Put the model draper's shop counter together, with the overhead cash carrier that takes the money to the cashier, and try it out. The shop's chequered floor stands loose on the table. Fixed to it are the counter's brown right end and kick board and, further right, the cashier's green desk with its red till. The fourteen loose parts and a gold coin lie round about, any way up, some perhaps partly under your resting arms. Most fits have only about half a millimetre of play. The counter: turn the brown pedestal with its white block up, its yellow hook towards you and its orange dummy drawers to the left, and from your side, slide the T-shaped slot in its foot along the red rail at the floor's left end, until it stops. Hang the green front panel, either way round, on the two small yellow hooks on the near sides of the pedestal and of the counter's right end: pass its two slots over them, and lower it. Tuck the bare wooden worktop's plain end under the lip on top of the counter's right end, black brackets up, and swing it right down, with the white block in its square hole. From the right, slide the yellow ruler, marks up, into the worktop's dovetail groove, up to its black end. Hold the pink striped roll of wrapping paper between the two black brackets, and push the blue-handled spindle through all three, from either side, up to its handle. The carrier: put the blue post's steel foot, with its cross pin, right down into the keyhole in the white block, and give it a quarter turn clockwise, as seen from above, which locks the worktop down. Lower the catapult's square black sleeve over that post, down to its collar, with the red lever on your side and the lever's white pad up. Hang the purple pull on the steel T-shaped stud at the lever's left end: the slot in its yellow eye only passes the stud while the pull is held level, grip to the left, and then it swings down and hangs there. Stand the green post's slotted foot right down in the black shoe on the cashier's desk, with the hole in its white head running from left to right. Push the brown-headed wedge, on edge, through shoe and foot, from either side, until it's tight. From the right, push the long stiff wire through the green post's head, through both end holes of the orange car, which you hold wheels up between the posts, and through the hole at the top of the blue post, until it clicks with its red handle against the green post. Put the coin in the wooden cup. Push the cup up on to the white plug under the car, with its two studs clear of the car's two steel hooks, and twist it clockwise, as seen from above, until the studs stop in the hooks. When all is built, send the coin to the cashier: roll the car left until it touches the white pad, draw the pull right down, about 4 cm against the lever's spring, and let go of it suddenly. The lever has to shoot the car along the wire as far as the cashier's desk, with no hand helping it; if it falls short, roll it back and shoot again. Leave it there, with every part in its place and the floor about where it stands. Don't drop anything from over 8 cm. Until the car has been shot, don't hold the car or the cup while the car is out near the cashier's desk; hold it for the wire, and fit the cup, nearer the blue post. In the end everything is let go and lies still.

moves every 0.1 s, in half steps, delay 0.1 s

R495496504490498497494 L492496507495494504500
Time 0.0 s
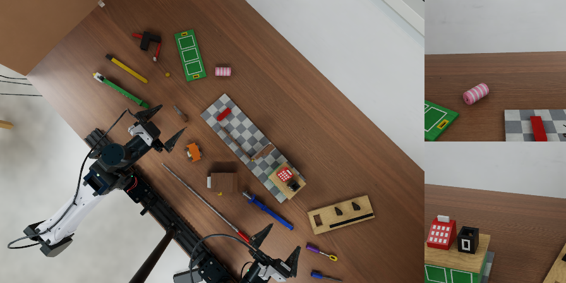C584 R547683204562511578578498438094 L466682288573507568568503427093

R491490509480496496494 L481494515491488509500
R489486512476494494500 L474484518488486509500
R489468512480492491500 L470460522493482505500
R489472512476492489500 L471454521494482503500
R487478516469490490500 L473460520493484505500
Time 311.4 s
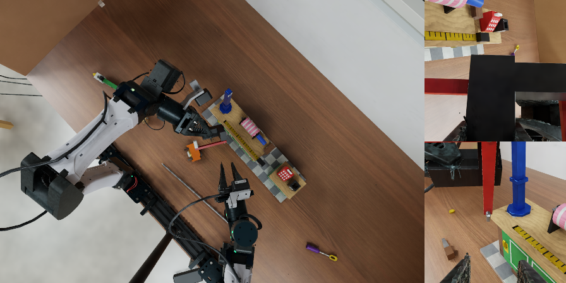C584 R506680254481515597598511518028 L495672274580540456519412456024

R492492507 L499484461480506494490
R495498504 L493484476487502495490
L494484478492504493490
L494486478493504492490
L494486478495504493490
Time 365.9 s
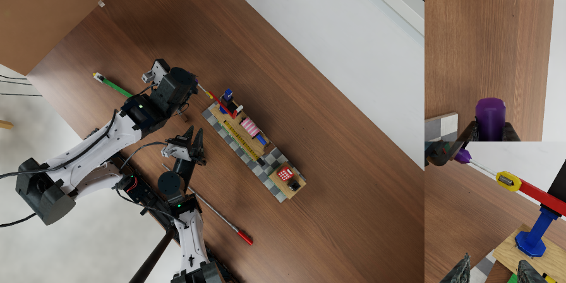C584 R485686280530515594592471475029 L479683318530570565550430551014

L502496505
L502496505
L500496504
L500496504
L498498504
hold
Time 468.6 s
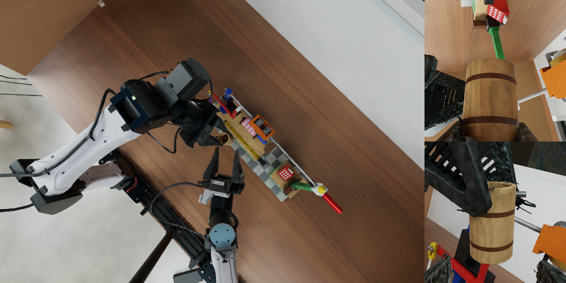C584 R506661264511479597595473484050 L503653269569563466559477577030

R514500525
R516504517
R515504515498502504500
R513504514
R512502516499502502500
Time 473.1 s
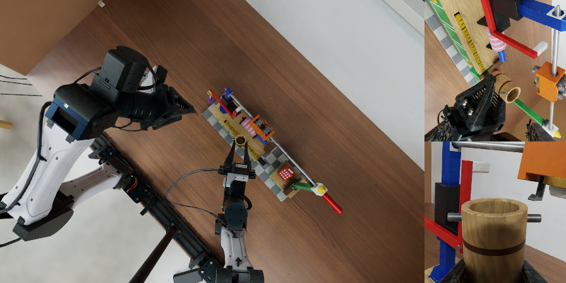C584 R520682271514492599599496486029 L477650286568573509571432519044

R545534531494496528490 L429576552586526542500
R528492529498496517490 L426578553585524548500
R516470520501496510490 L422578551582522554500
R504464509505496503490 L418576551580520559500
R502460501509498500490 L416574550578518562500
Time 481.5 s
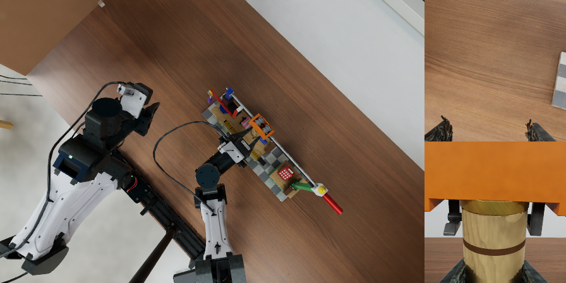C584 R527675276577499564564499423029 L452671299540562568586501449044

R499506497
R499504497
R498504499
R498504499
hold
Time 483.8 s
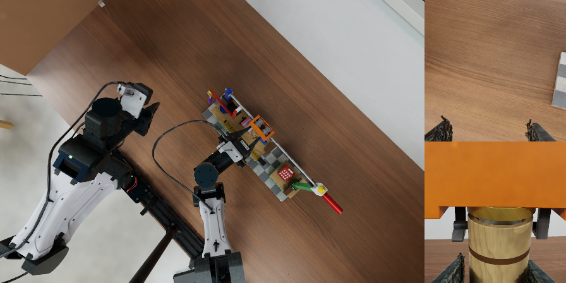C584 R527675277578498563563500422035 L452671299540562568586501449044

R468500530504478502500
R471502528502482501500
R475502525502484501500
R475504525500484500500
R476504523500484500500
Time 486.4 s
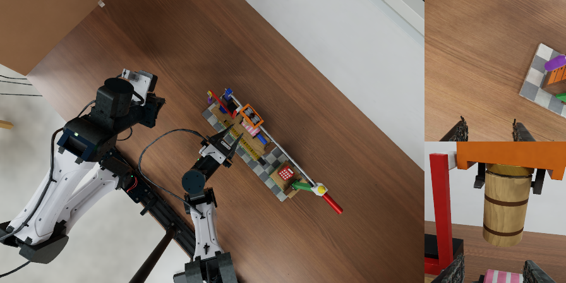C584 R514677277566499575575496434035 L458673300541577549590475464027

R565394439505512503500 L565488515423458465500
R571370436511506506500 L564490516423454470500
R586364424513506505500 L565492519423450474500
R590372417513504505500 L563498523424448477500
R599402410504504502500 L562504524424446482500
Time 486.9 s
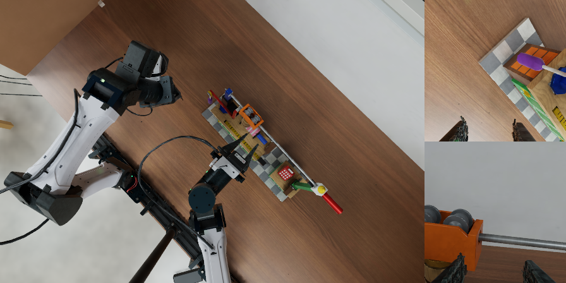C584 R523656267569500573572496431035 L469677304542590513590457511027

R604420404499504502500 L562508524423444486500
R609444395494506503500 L565514523423442490500
R607462390491506504500 L565518523424440493500
R603488385489506508500 L572530514425444500500
R598508382485506510500 L578540503425450505500
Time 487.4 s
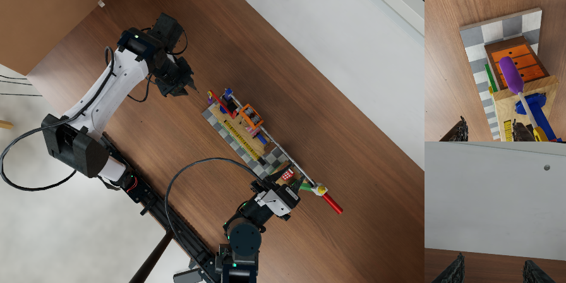C584 R546642247574507567568490427035 L479685310543589482576475560027

R586536378482506517500 L564546500445462505500
R575550377481506522500 L548546499466474504500
R556566376483508527500 L532520495483484502500
R542576375485508533500 L523504494489492499500
R521588377486510538500 L520496493493496496500
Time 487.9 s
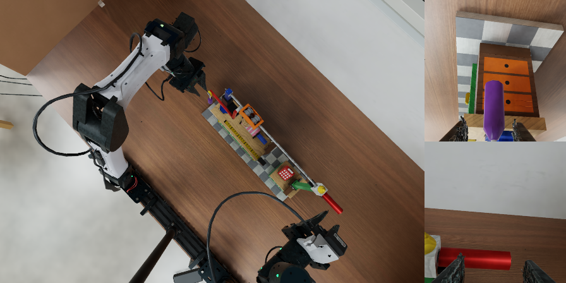C584 R564650219578530556561485422035 L486695311543584467562499578027

R507594377491512543500 L520496493496500495500
R484596382497514544500 L518496492
R471598385500516546500 L518496492
R468574412503514536500 L514496494
R474550438504512527500 L510496499
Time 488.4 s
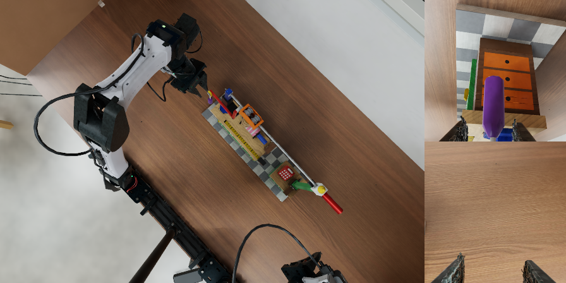C584 R564668192571558540552495415035 L487695310543583466561500579027

R483528473503506515500 L506496501
R491516486503504506500 L505496503
R497508494 L504496502
R499508490
R499508490
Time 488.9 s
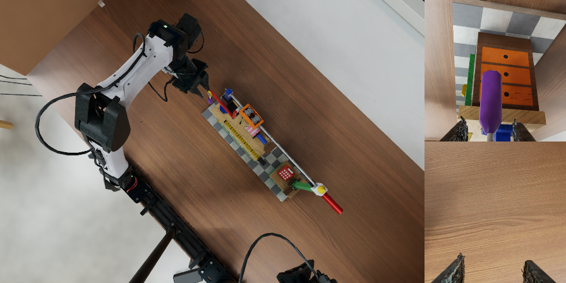C584 R562672187566564539551500414035 L488695310544583466561500579027

R499508488
R499510490
R499510493
R499508497
R501504498
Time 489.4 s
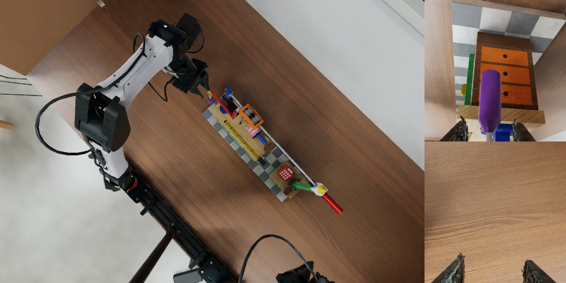C584 R561672186567564538549501413035 L488695310544583466561500579027

hold
hold
hold
L503520490496500503500
L506534480494500503500
L504546471490500506500
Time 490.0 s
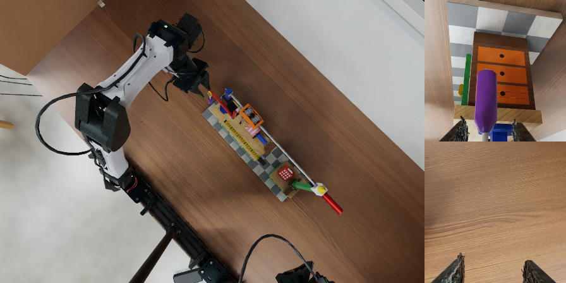C584 R561673186567564538549501413035 L489695311545583467562498579027

L497544467487498507500
L497540471490498506500
L498536474491498504500
L498532474491500504500
L498530474490500506500
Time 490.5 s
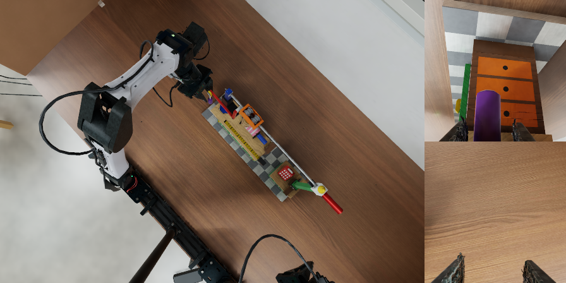C584 R561673186567564538549501413035 L492701308544583465562500578027

L496524478491498504500
L498522483494498503500
L502518488495500502500
L506516489497500501500
L506514489
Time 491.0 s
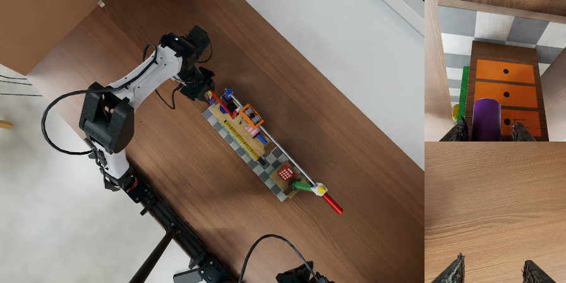C584 R561673186567564538549501413035 L493703307544583466562499578027

L499512488
L495512488
L494512490
L494512490
L494512490
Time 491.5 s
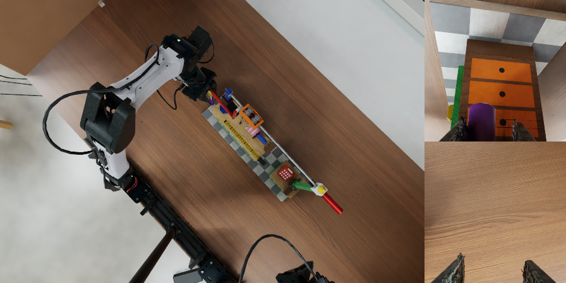C584 R561673186567564538549501413035 L494703307544583466562499578027

L494510490
L496508491
L497506494
L497504496
hold
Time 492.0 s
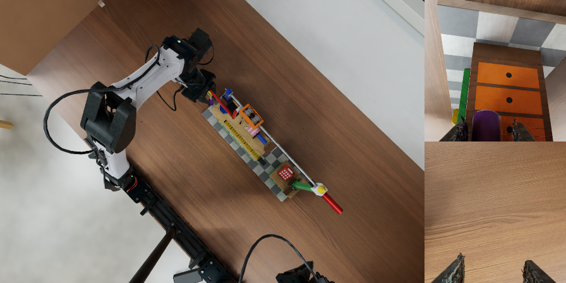C584 R561673186567564538549501413035 L494704306544583464562501578027

hold
hold
L500500500501500498493
L500500500501500498493
L500498500500500500486
L499496502500500500487
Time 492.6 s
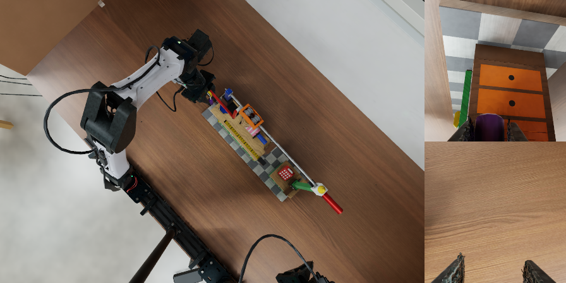C584 R561673186567564538549501413035 L494705305544582464562501578019

L499496502503500499490
L501496503503500499494
L499496502502500501494
L499496502502500501494
hold
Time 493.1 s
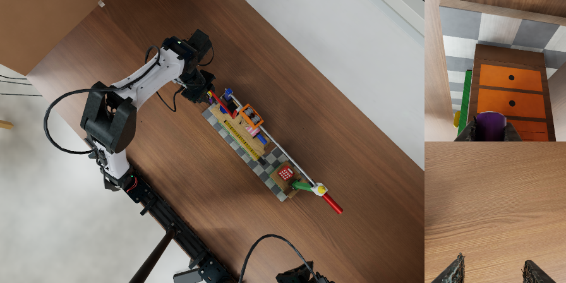C584 R561673186567564538549501413035 L494705305544582464562501578016

L501496503
L501496503
L501496503
L501496503
L501496503
L501496503
L501496503
L501496503
L501496503
L501496503
L501496503
L502496501
L502496501
hold
L502496501
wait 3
L490518506505500507490
L478538511511500517490
L473550508511500522490
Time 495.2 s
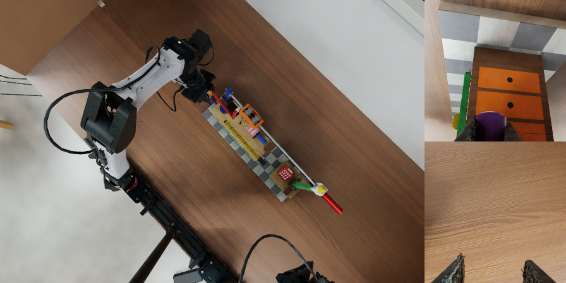C584 R561673186567564538549501413035 L493706307542585467562500578016

L469560504507498524490
L465566497505498525490
L462572495501498528490
L456576492500498530490
L455584491499498531490
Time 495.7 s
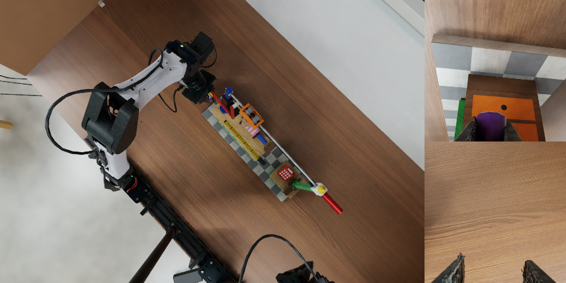C584 R561673186567564538549501413035 L492710308537589472563498578016

L456578490498496529490
L453582486497496530490
L449584484496496532490
L447586485495498534490
L444582486495498534490
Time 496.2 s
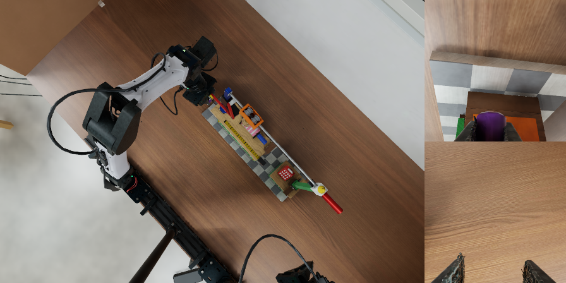C584 R561673186567564538549501413035 L492713308534590475562498578016

L446584482494498533490
L445586480492498532490
L444590477491498534490
L444592474491500534490
L444592472491500534490
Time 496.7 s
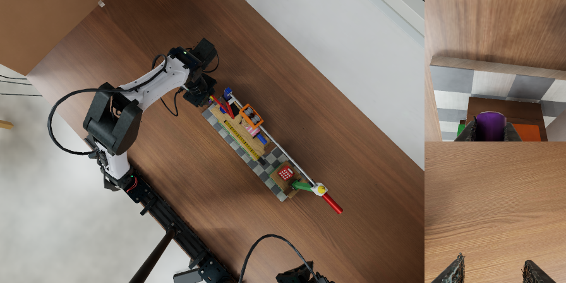C584 R561673186567564538549501413035 L492714307533591475562498578016

L444588474491500534490
L443586476491500534490
L442586478491500534490
L442586478491500534490
L442586478491500534490
L442586478491500534490
L442586478491500534490
L442586478491500534490
L462552495495500518517
L479520514500500500517
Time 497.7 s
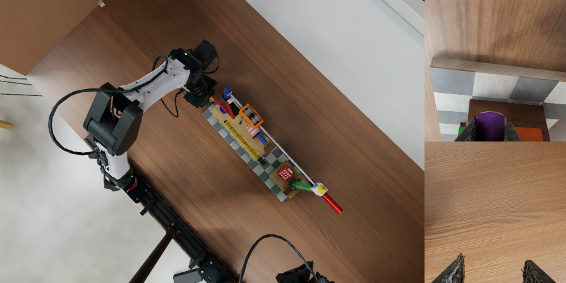C584 R561673186567564538549501413035 L492715307533591475562499579017

L497498523506500489512
L516474525507502479500
L504456514502502483500
L489442508499502488500
L478436511499502493500
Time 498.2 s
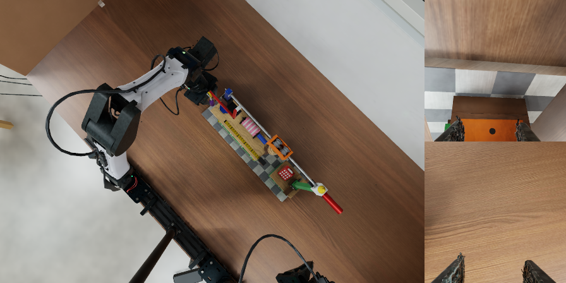C584 R561673186567564538549501413035 L493712310537590479562492578031

L475442514499502493500
L473440517498502495500
L468436517
L469426520499500497500
L470418518
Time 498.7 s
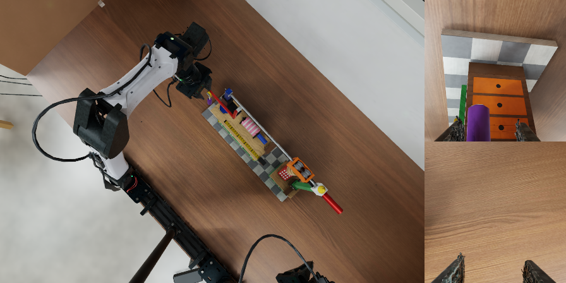C584 R561673186567564538549501413035 L488699311537590477562495578031

L478438511496500498500
L485464503495500502500
L490490501495500502500
L494504503
L494510503
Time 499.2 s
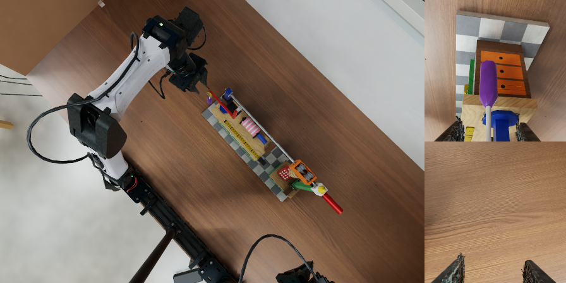C584 R561673186567564538549501413035 L486687312536590476562496578031

L494512503495500502500
L492512502495500502500
L494512503
L494512503
L495512504
L496512503
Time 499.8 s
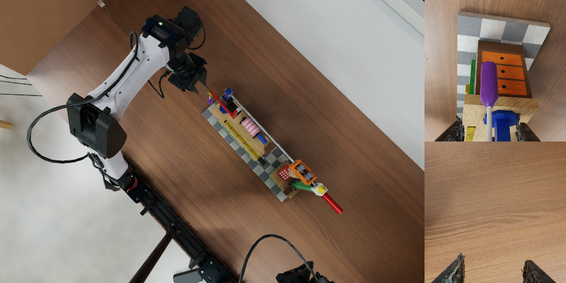C584 R561673186567564538549501413035 L485687312536590476562496578031

L499508502
hold
hold
hold
hold
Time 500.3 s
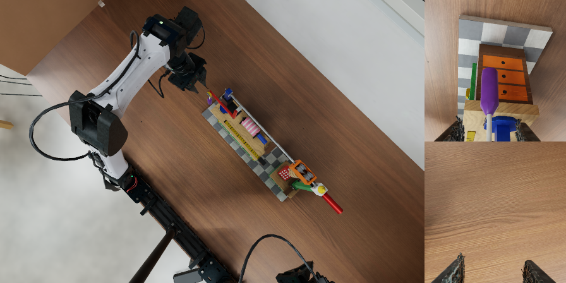C584 R561673186567564538549501413035 L485689312536590475562498578031

hold
hold
hold
hold
hold
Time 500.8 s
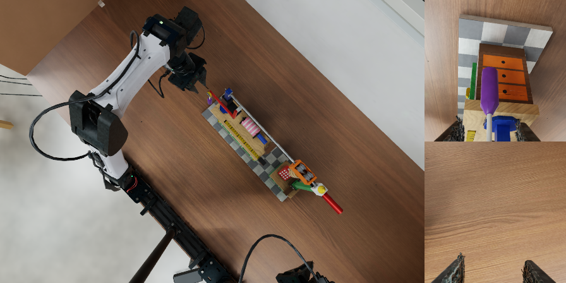C584 R561673186567564538549501413035 L485689312536590474562498578031

hold
hold
hold
hold
hold
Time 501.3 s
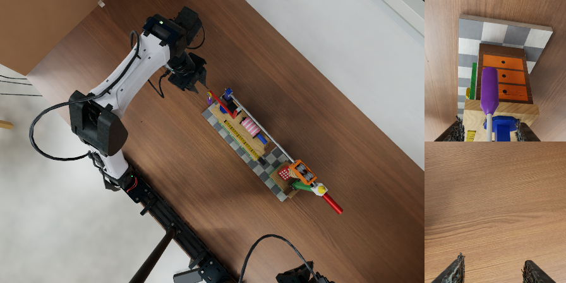C584 R561673186567564538549501413035 L485689312536590474562498578031

done
